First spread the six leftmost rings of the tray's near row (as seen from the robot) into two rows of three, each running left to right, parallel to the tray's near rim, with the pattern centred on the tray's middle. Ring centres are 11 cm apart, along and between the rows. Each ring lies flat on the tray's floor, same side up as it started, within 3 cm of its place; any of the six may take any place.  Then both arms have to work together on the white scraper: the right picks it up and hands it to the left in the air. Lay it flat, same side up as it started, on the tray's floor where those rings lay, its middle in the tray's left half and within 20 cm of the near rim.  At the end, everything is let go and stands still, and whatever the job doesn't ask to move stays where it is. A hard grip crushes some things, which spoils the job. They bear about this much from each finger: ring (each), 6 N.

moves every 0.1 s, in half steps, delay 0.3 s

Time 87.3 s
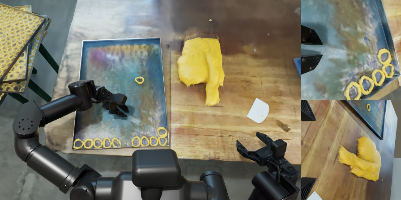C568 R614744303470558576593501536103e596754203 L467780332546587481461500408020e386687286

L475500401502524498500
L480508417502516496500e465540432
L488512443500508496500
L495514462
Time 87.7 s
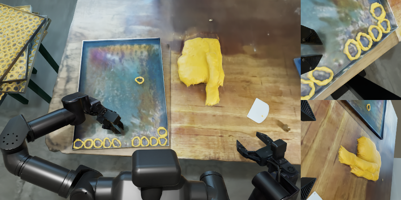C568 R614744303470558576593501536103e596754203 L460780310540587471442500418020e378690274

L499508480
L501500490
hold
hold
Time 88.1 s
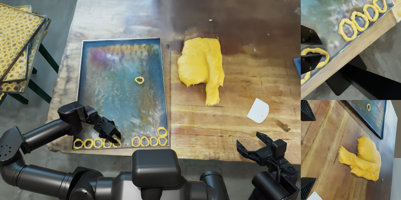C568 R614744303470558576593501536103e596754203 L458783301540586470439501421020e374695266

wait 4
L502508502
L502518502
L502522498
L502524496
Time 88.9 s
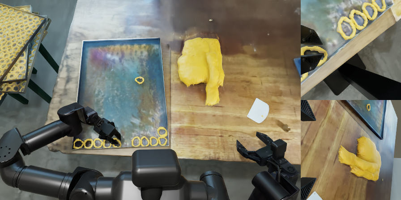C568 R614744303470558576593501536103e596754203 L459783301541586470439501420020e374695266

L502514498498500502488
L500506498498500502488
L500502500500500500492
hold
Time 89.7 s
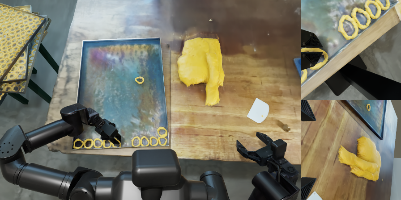C568 R614744303470558576593501536103e596754203 L459786301540587470439500420008e375695268

L502472506
L507460510
L507466512
L505476512
L501488508
L500496504
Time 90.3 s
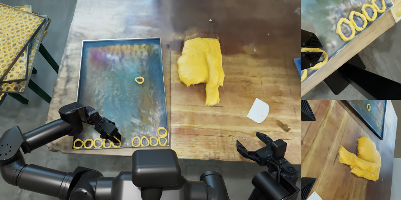C568 R614744303470558576593501536103e596754203 L460781302540586470440500420008e374694267

hold
hold
L505498514500498500500
L510498523500494500500
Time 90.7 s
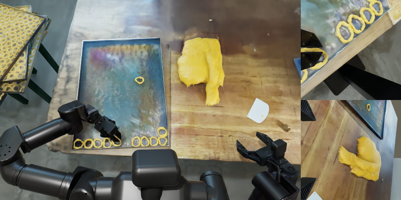C568 R614744303470558576593501536103e596754203 L460779302540586470440500420008e375693268

L518500553500488502500
L527500574500482502500
L535502596502478502500
L541502605500474502500
L544504611500474502500
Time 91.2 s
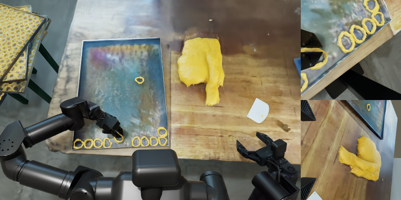C568 R614744303470558576593501536103e596754203 L464779312543586474447500415008e379690275

L546504613500474502500
L546504611500474502500
L548504611500474502500
L548504611500474500500
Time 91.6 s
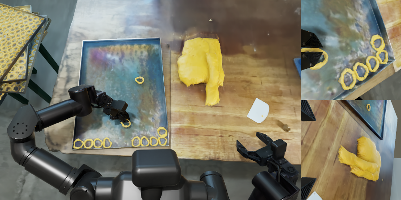C568 R614744303470558576593501536103e596754203 L473779335548586483466500406008e389686289

L548504613500474500500e566522556
L543508601500476502500
L544512587500478500500
L530524562500486500500
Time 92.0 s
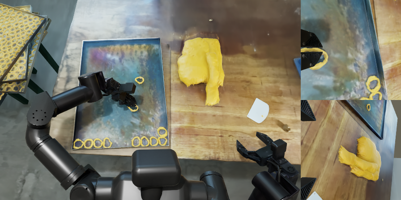C568 R614744303470558576593501536103e596754203 L482778359550587493485501401008e401687301

L521534541500494500500
L513538521
L509534511
L504520506498500500512
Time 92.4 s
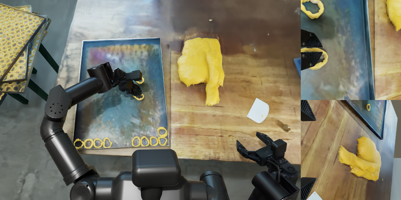C568 R614744303470558576593501536103e596754203 L488782373550587499496501400008e411691308

L502508500498500500512
L504500500500500500509
hold
hold
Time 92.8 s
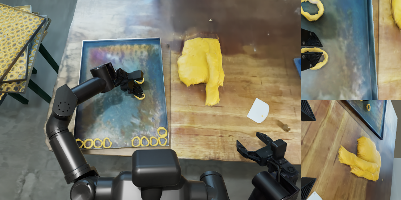C568 R614744303470558576593501536103e596754203 L488787375550587498497500400017e414694310

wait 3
L500484498
L498468496
L484460477500510500500
L469464456500520500500
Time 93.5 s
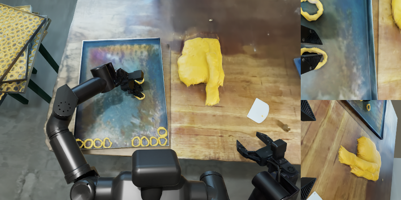C568 R614744303470558576593501536103e596754203 L489786374550587498497500400020e413693309

L451480427502528500500
L439492406502536498500
L433496394498540498500
L431498395498538500500
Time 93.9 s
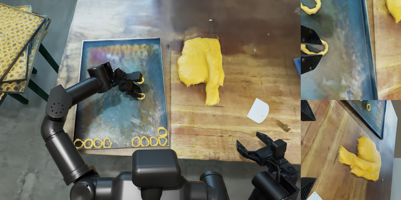C568 R614744303470558576593501536103e596754203 L485780365549587492483501402020e407690305

L433496394500538500500
L433496394500538500500
L435496394500540498500e442516438
L437496394500540498500e446520438
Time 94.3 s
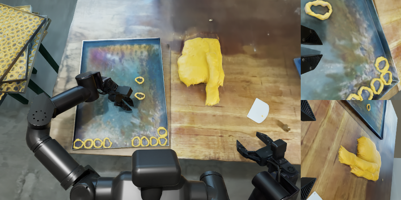C568 R614744303470558576593501536103e596754203 L471780342544587477454500411020e394689296

L436498392500538498500
L436500392500538500500
L443504406500532498500
L452508417500524498500
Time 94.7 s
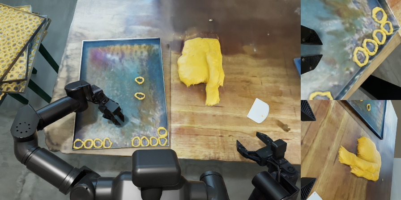C568 R614744303470558576593501536103e596754203 L458779320535587465429500430020e384692284

L466516440498512500500
L479518461
L489510481
L495504490
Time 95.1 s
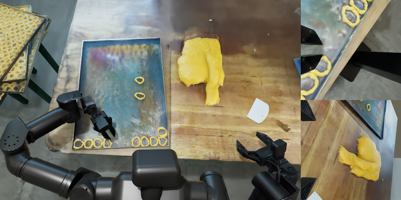C568 R614744303470558576593501536103e596754203 L449781303528587459417500444020e377695274

L498502496
hold
hold
hold
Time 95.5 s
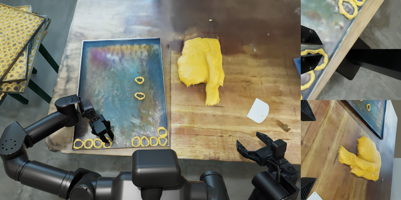C568 R614744303470558576593501536103e596754203 L447783301528587458417500444020e376696271

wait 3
L494508498
L490514497
L494520498
L498524502
L498516502500500500489
L498506500500500500489
L500500502502500500492
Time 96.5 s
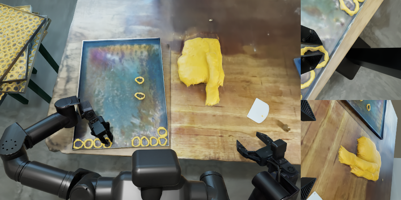C568 R614744303470558576593501536103e596754203 L446786300528586458417500444020e376697271

hold
hold
hold
L500492502
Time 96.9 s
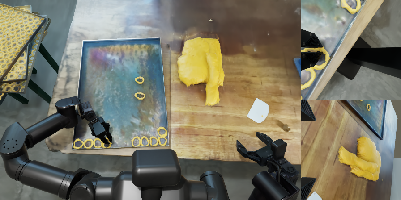C568 R614744303470558576593501536103e596754203 L446787300528587459417500445008e376697271

L500486502
L502472506
L503462512
L503468514
L501478514
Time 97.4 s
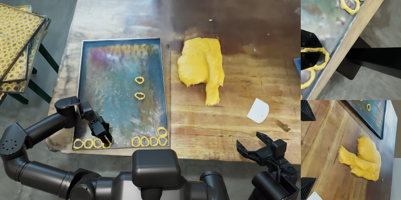C568 R614744303470558576593501536103e596754203 L446784300528586458417500444008e376697271

L500488506
L500496504
hold
hold
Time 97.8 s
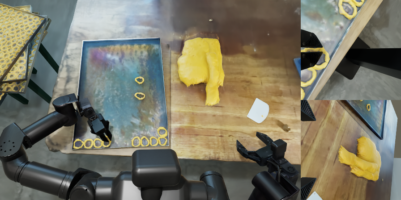C568 R614744303470558576593501536103e596754203 L446779302528587459417500445008e376696270

L501500514500494500500
L502500526500490500500
L506500558500478500500
L508500582500468500500
L507500602500460502500
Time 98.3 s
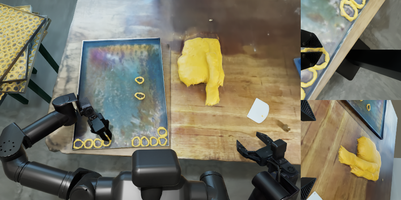C568 R614744303470558576593501536103e596754203 L446779304530587460419501442008e376695272

L510502612500454502500
L512502615500454502500
L510502614500456502500
L510502614500456502500
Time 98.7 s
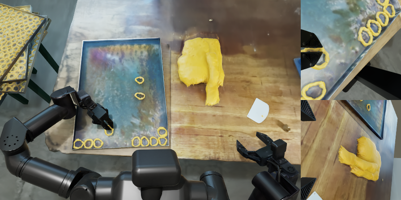C568 R614744303470558576593501536103e596754203 L449779324540586470439501421008e379693277

L512502613500454500500
L512502613500454500500
L512502613500456502500
L514502613500456502500
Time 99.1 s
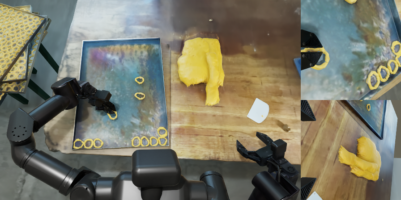C568 R614744303470558576593501536103e596754203 L451779348548586485470500405008e385692286

L514502613500456502500
L514502613500454502500
L516502615502454500500e553518548
L515504607502458500500e557522546
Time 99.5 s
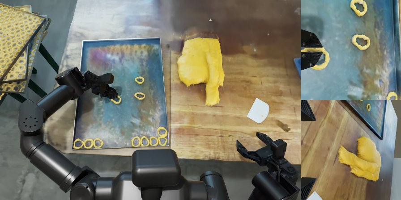C568 R614744303470558576593501536103e596754203 L453779372550586502504500400008e393692295

L515508597500462500500
L513524571498474500500
L512536551500486500500
L506542528498494502500
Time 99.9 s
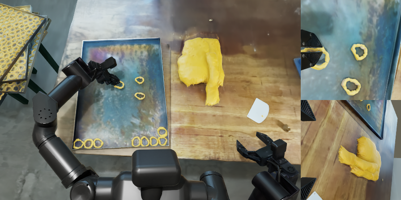C568 R614744303470558576593501536103e596754203 L455779394547586518536500407008e403695304

L507538516
L507522508500500500512
L502510500500500500512
L502502502500500500509
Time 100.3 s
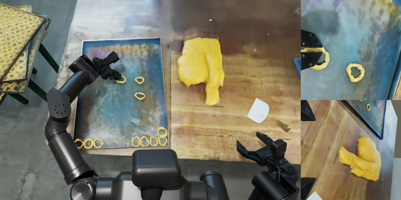C568 R614744303470558576593501536103e596754203 L456785402545587521542500409008e411699309

hold
hold
hold
hold
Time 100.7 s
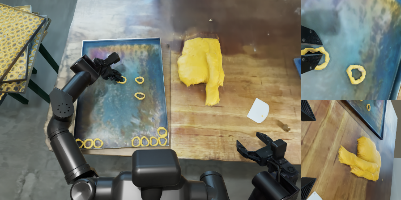C568 R614744303470558576593501536103e596754203 L456787402545587521542500409019e413700309

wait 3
L500486498
L500472498
L492460478502506500500
L487458459502512498500
L475474428500522500500
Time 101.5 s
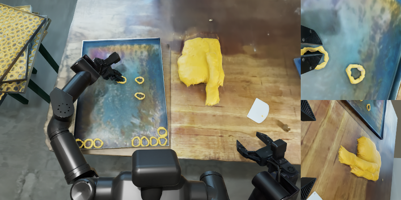C568 R614744303470558576593501536103e596754203 L457785401545587520541500409019e411699308

L471488404500530500500
L468496388500532500500
L466496384500532500500
L468496384500534498500
